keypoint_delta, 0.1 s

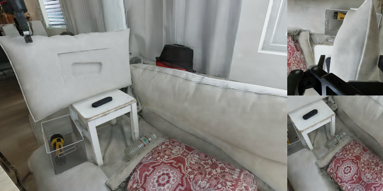R -457 90 685, 11 98 -14, -61 18 77, 88. Camera 692, -3 45 89, 100 7 0

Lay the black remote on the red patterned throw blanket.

R501458500496501504501499497
